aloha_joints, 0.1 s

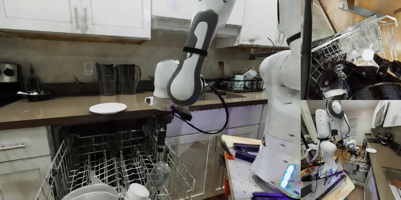R joints 15 8 -14 -159 6 171 -18, 396 -2 -81, 5 -1 -100, -26 96 -3, 84. Camera 235 527 245, 36 -91 -23, -93 -37 0
[0.268, 0.141, -0.236, -2.777, 0.107, 2.985, -0.319, 1.00]

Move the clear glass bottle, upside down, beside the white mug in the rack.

[0.300, 0.097, -0.267, -2.800, 0.059, 2.936, -0.268, 1.00]
